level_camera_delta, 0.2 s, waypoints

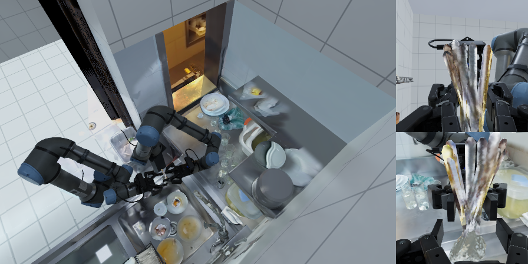R -187 1206 397, 83 35 43, 46 0 -89, 66. L -185 1175 397, -84 -34 -43, -46 0 89, 36. Camera 1900, 1 86 51, 100 -1 0

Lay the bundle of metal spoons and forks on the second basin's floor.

R503501501500500500501 L500500500500500500464
